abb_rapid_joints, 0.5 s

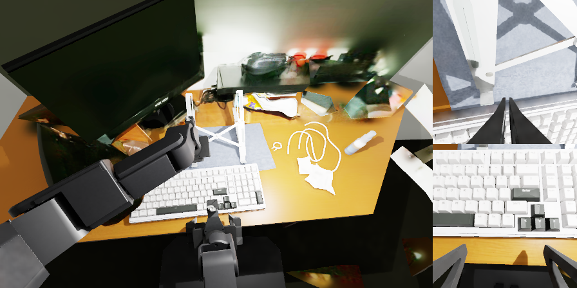R joints 8 5 72 -96 1 -66 45, 304 35 45, 63 8 -77, 10 -99 -2, 91. L joints 27 -19 -59 89 57 56 -63, 496 78 50, 12 -19 -97, 8 -98 20, 4. Torso joints 18. Base. Camera 218 24 624, 50 0 -87, -1 -100 0
T_ROB_R: MoveAbsJ [8.4,4.9,71.7,-95.7,0.7,-65.9,44.7], vmax, fine, tool0;
T_ROB_R: g_MoveTo 91.3;
T_ROB_L: MoveAbsJ [27.4,-19.4,-59.4,89.4,57.2,56.2,-62.6], vmax, fine, tool0;
T_ROB_L: g_MoveTo 4.0;
Set_torso [17.7];
Set_base [0.0,0.0,0.0];

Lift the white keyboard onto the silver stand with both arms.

T_ROB_R: MoveAbsJ [9.0,4.8,69.6,-91.7,-5.3,-63.6,37.7], vmax, fine, tool0;
T_ROB_R: g_MoveTo 91.4;
T_ROB_L: MoveAbsJ [25.7,-18.3,-58.3,85.3,57.9,53.3,-59.6], vmax, fine, tool0;
T_ROB_L: g_MoveTo 4.9;
